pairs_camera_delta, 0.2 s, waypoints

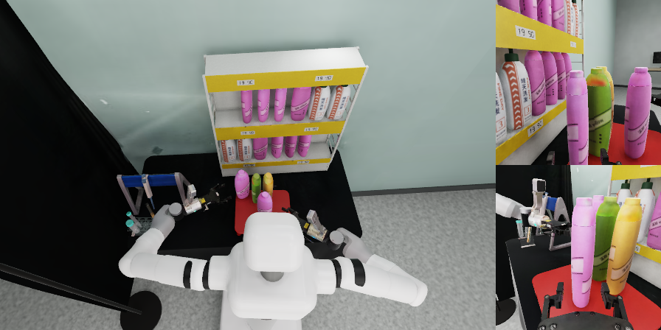R 159 235 1275, -86 -37 35, 50 -72 47, 56. L -112 134 1351, 89 -37 28, 46 73 -51, 69. Camera 1364, -3 -56 -83

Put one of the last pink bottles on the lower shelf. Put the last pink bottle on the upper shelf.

R: position x=-61 y=-29 z=+24 rotation rx=+0.0 ry=+0.0 rz=+0.1 grip=+1 | L: position x=+65 y=-25 z=+16 rotation rx=-0.2 ry=+0.0 rz=+0.1 grip=+1
